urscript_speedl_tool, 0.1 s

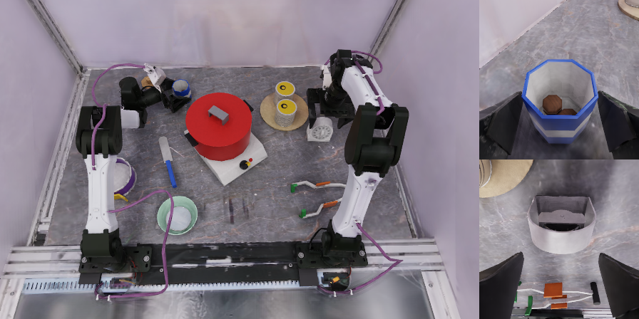R 293 807 565, -2 99 16, 100 2 -2, 87. L -206 860 745, 86 1 52, 52 0 -86, 86. Camera 903, 1 88 47, 100 -1 0

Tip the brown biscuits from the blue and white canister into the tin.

speedl(in_tool([0.000, 0.000, 0.000, 0.00, 0.00, 0.00]), a=5) # right
rq_move(0) # right
speedl(in_tool([0.000, 0.000, 0.000, 0.00, 0.00, 0.00]), a=5) # left
rq_move(0) # left
